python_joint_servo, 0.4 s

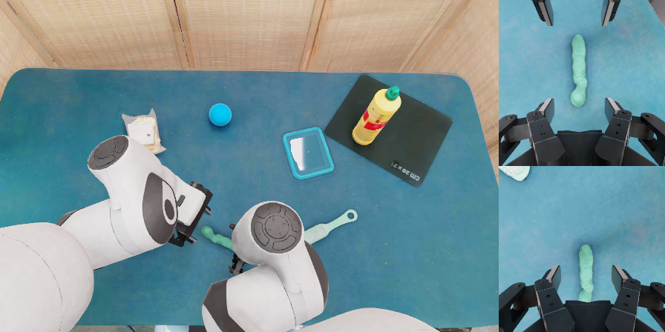R joints 10 7 23 -151 6 163 93, 376 11 86, 5 13 -99, -93 36 0, 61. L joints -13 8 2 -145 -36 144 86, 417 121 82, -13 -32 -94, -93 36 0, 61. Camera 274 8 857, 36 1 -93, 8 -100 2
right.servo_j([0.177, 0.122, 0.408, -2.627, 0.109, 2.846, 1.630])
right.gripper.move(0.061)
left.servo_j([-0.236, 0.147, 0.038, -2.526, -0.627, 2.516, 1.500])
left.gripper.move(0.061)

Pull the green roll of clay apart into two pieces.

right.servo_j([0.214, 0.207, 0.366, -2.605, 0.026, 2.907, 1.706])
left.servo_j([-0.234, 0.206, 0.028, -2.509, -0.667, 2.551, 1.544])
